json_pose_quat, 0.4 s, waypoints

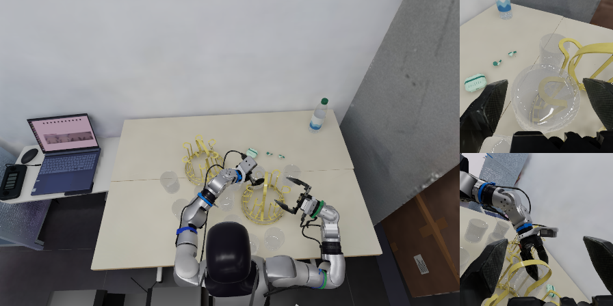R 253 -191 291, 50 85 15, 67 -49 55, 81. L 398 -130 171, 36 -80 -48, -91 -42 2, 81. Camera -129 -6 1128, 55 -1 -83, -6 -100 -3
{"right": {"position": [0.253, -0.191, 0.291], "rotation": [0.169, -0.447, -0.473, -0.740], "gripper": 0.081}, "left": {"position": [0.398, -0.130, 0.171], "rotation": [0.282, 0.729, -0.457, 0.424], "gripper": 0.081}}

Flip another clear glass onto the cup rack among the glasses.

{"right": {"position": [0.231, -0.042, 0.220], "rotation": [0.301, -0.556, -0.491, -0.599], "gripper": 0.082}, "left": {"position": [0.381, -0.080, 0.210], "rotation": [0.280, 0.732, -0.455, 0.422], "gripper": 0.082}}
